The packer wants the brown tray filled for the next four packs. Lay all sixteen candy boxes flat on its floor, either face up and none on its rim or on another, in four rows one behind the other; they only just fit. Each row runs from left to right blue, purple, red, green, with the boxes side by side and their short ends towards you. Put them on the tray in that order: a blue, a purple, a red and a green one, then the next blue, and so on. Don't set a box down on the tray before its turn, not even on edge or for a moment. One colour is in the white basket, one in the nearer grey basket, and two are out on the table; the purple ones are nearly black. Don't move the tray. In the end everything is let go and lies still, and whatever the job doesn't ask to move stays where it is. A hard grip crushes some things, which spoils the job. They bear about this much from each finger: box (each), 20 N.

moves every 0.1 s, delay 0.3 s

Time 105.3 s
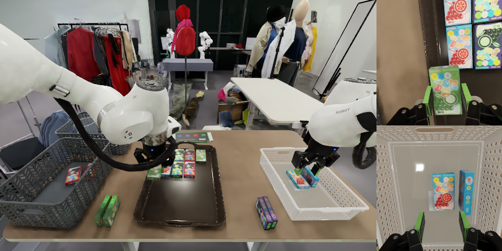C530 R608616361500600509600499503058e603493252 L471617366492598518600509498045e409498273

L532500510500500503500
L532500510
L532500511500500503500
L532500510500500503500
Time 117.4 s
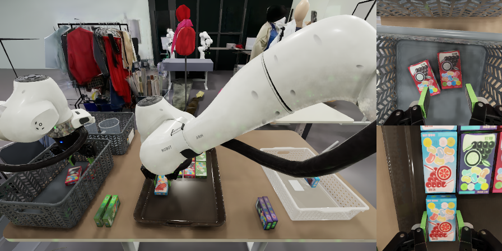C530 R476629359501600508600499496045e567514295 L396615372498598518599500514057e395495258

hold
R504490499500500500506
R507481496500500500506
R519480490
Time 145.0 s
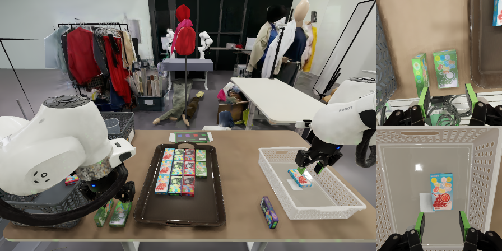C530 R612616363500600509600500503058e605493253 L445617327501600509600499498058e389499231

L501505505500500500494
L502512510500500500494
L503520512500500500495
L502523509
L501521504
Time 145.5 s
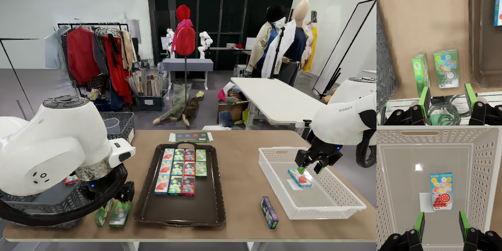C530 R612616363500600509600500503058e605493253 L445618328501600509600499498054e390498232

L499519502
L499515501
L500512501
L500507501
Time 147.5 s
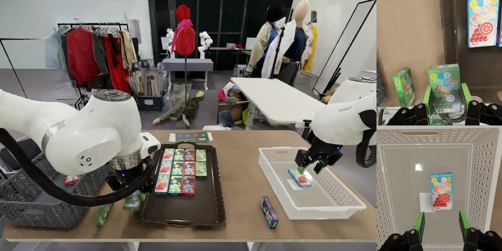C530 R612616363500600509600500503058e605493253 L459616336495599509600505497045e399495247

L530501514501500503500
L530501513500500503500
L530502513500500503500
L530502514500500503500
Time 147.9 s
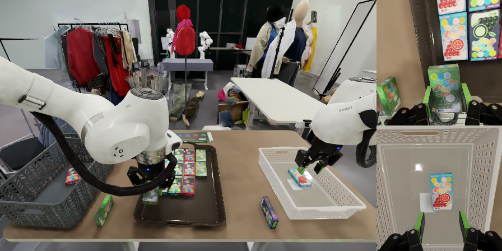C530 R612616363500600509600500503058e605493253 L472617341492599509600509497045e406496259

L530501513500500503500
L530501512500500503500
L531501513501500503500
L531502513501500503500
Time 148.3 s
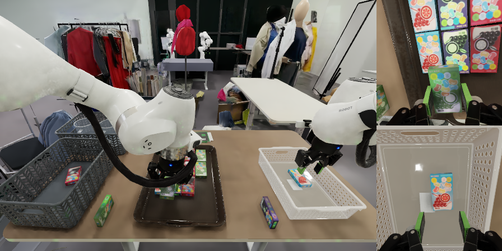C530 R612616363500600509600500503058e605493253 L485618346488599509599512496045e413498271

L531502513500500503500
L528501512
L523501510500500503500
L518500508
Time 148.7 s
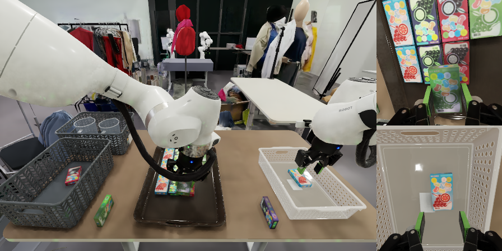C530 R612616363500600509600500503058e605493253 L497619351485598509599516496045e419503282

L510499505
L508500505
L507500504
L511500504501500501500
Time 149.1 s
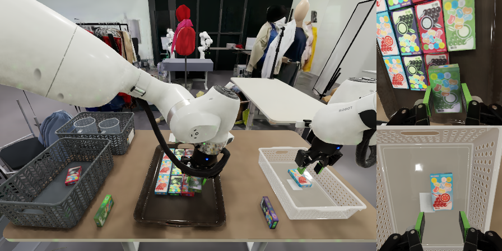C530 R612616363500600509600500503058e605493253 L506620355482598509598518496045e425508290

L508500504
L507500504
L506500504500500501500
L507500503
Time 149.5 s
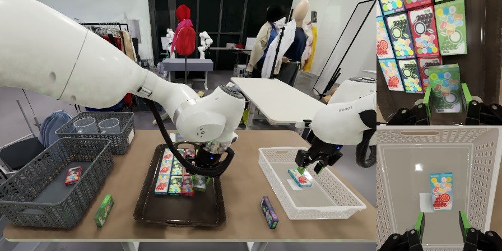C530 R612616363500600509600500503058e605493253 L510620356482598509598519496045e428511292

L507500503
L503499502
hold
hold
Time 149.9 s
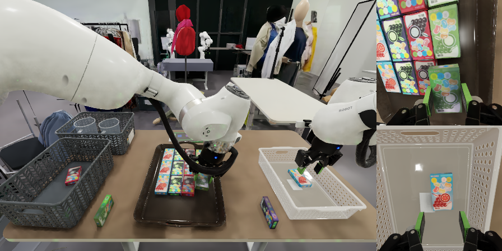C530 R612616363500600509600500503058e605493253 L512620357481598509598520496045e430512293

hold
R499507504500498500506 L500505498
R498514509500498500506 L501512496501500499500
R498523514500498500500 L502516496
R497525516500498500500 L502515499
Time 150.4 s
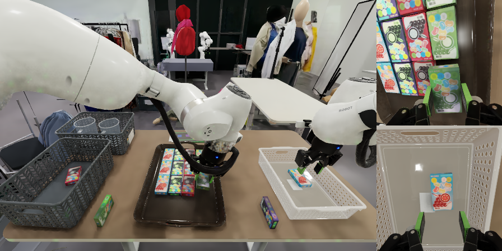C530 R611616363500600509600500504059e605493255 L513621357481598509598520496045e430513294

R498521511 L501511501
R499517506 L501510501
R500513501 L499507503
R499512501 L498504505
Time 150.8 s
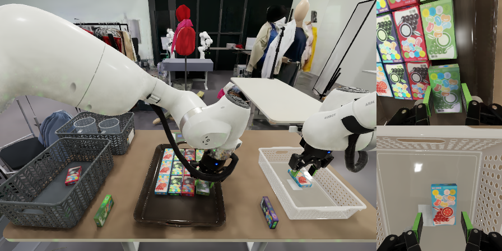C530 R611625367500600508600499507064e604493264 L513626356481598509598519496045e431514294

R499508501 L499501504500500499506
R500504501 L501500502500500499506
R500501500500499500480 L501500500500500499505
R500501500500499500480
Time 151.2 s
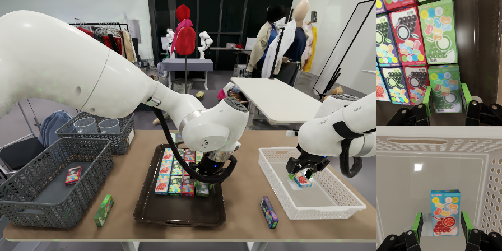C530 R610630368500600508600499507064e603494269 L513628357481598510598519496045e431515295

R500501500500500500484 L497491500500500500507
R500501500500500500494 L493483500500499500507
L482480500500498499505
L474485500
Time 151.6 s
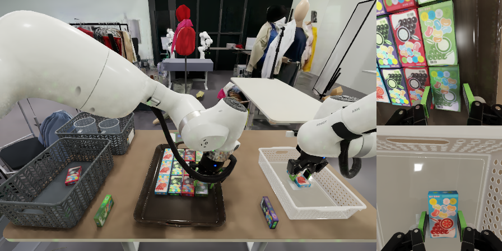C530 R610630368500600508600499508048e603494269 L513628358482598510598518496052e431514295

R497489500 L469490501500498499500
R494478499 L471490501501497498500
R486469496 L477491500
R480469494500501500500 L480493500500499499500
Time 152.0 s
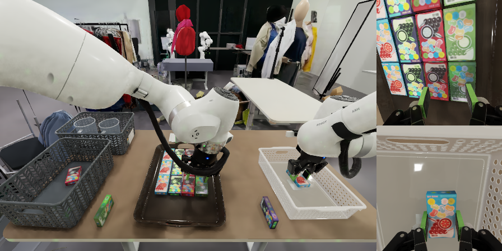C530 R610630368500600509600499507045e603494268 L505621358482598510598518499058e426509291

R477473494 L482494501500499499500
R487484496 L489496501
R487484495 L485494500500499499500
R481480495499501500500 L480493500500498499500
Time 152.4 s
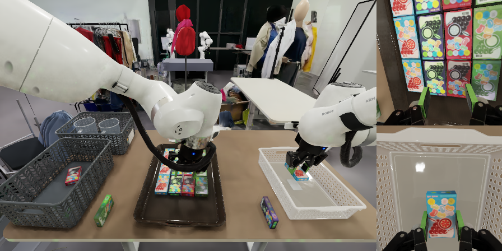C530 R604619367500600509600500507045e603493260 L495618359483598510599517502057e420504285

R480480495 L481493501
R480482494 L480492501501499499500
R479488495500501500500 L478493500501498499500
R468486493 L470490502501497498500
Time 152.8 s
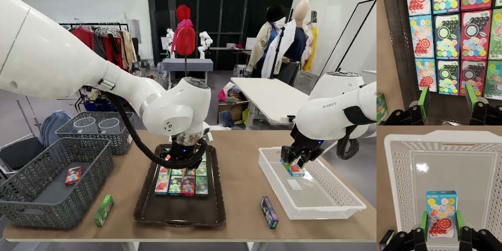C530 R597611365500600509600500506045e603493254 L488615360484598510599516504057e417502281

R468487491500502500500 L470489501501498498500
R469494492 L472490500500498499500
R468497493 L472491501500498499500
R467500492 L471490502501498498500
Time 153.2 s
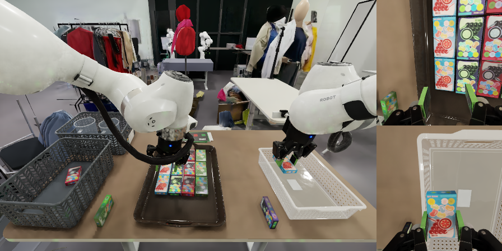C530 R586606363500600509600500505045e603493249 L478611360485598511599514508057e412499275

R468502492 L471490501501498498500
R468504492500502500500 L472490501501498499500
R467504493 L472491502500498499500
R467504494 L472491501500498499500
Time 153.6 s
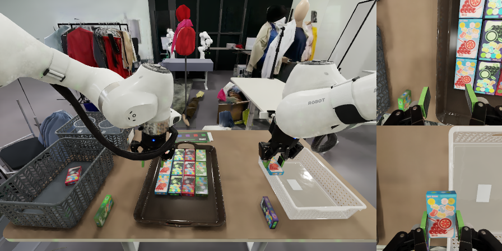C530 R571606359500600508600500504045e601493248 L464606361486598512599512512057e407496266

R468504494 L471490501501498498500
R468504494 L471489501501498499500
R468504494500501500500 L472490501501498499500
R467504494 L472491501500497499500
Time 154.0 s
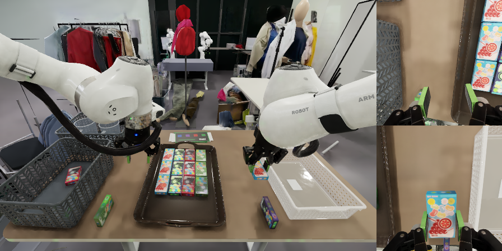C530 R559608356500600509600500503045e599493249 L454603362487598512598511515057e403495260

R467504494500501500500 L472491501500497498500
R467504493 L471490501
R468503493500501499500 L471490501501498499500
R469504494 L471490501
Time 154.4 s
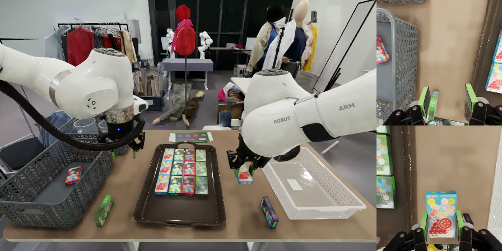C530 R546610353500600508600500502045e597493253 L442599363488599512598510519057e400495254

R468504495500501500500 L471490501501498499500
R468504494 L471491501501497499500
R468503494501501500500 L472491501501498499500
R468504494500502499500 L471493501500498499500
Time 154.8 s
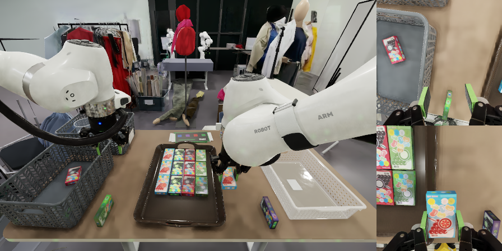C530 R532612350500600508600500501045e594493257 L430594364489599513597508522057e397495248

R468504494 L470495501500498498500
R468504495 L470501501501497498500
R468503494 L471504501501497498500
R468504493 L472510502501498499500
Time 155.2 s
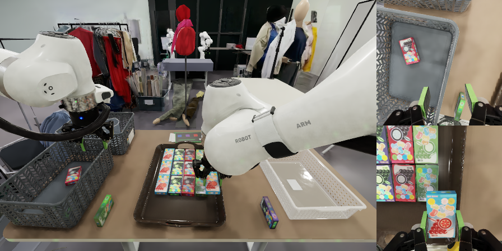C530 R518614347500600508600500499045e590494263 L417591365490599514596506526057e395495244

R468504494501501499500 L473513503501498499500
R468505494 L476519503502497499500
R468504494500501499500 L478522503501497499500
R469504494 L480524503501498499500
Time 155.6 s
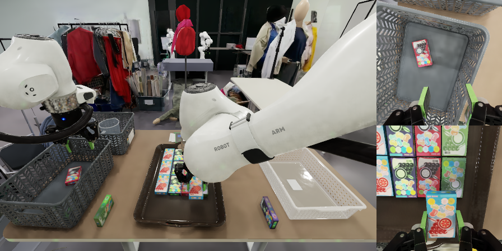C530 R505616344500600508600500499045e585496270 L405593365492599514595504530057e394496243

R468504495500502500500 L481524503501498499500
R471504495 L484523502
R476503496 L487519502501499500500
R481502497 L489515503
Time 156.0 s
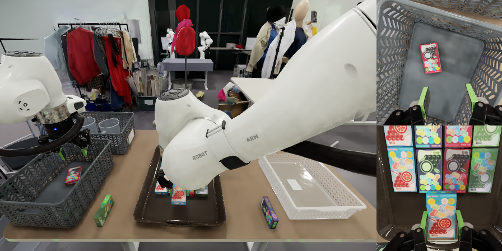C530 R491618340500600508600500498045e580499277 L396602366493599515594502535057e394495245

R490500499 L493509502
R492501499 L495507501501499500500
R492500500 L495507501
R489501499 L493509501
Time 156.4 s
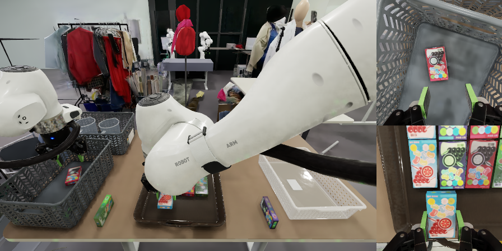C530 R482620338500600508600500497045e576503281 L391609366493599516593501536057e394495249

R491500499 L494508502500499500500
R493499500 L496505502
R493499499 L496505501
R493500499 L496506501
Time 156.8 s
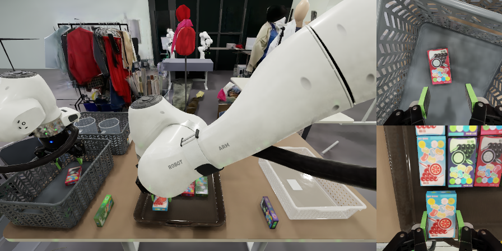C530 R478621338500600508600500497045e573504283 L389613366493598516593500538057e394495251

R494501500 L495506501
R497500501 L497503501
hold
R500498501
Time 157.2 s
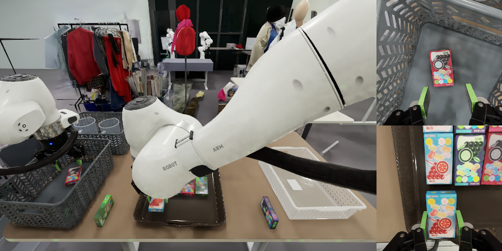C530 R475621337500600508600500497045e572505284 L388615366493599516592500538057e394495252

R500498501
hold
hold
hold
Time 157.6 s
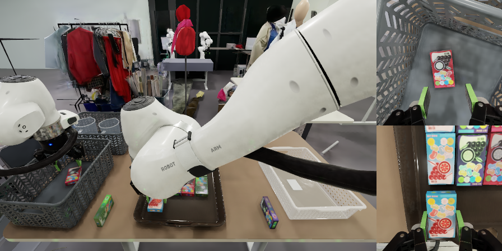C530 R475622337500600508600500497045e572505284 L387615367493598516593500538057e394495253

hold
R500506498
R500512497
R500515498
R499514500
R499511501
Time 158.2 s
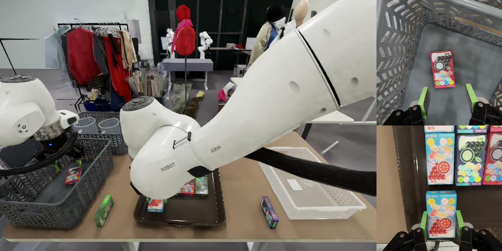C530 R475623337501600508600499497045e571506284 L387615367493598516593500538057e394495253

R499511500
R499507502
R500503504
R499500503501500500507
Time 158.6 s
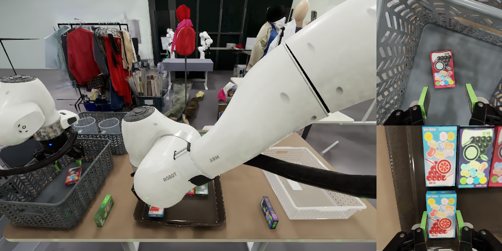C530 R475628336501600508600499497045e570507286 L387615367493598516593500538057e394495253

R499501501500500500507
R499501500500500500505
hold
R502491499500500500506
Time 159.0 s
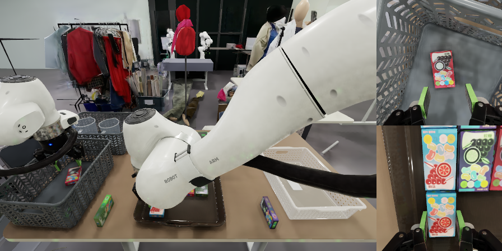C530 R475629337501600509600499496050e570507287 L387615367493598516593500538057e394495253

R506482499500500500506
R519481496
R530488493
R535495493
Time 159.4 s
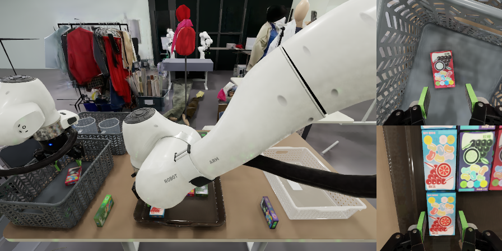C530 R476627337501600509600499496056e571507286 L387615367493598516593500538057e394495253

R533494494
R532493493499499501500
R532495493
R533496493
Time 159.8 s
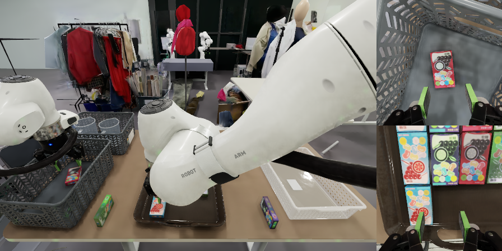C530 R487622336502600509600499496058e577501278 L387615367493598516593500538057e394495253

R533496494
R533496494
R532496494500499501500
R533497494
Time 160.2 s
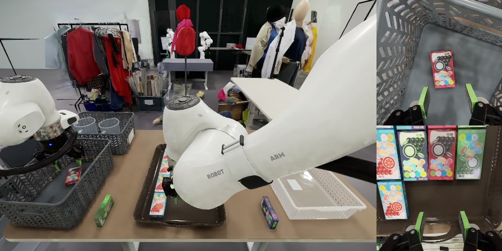C530 R501619333501600508600499497058e585496268 L387615367493598516593500538057e394495253

R533497494
R533496494
R533496494500499500500
R533496494
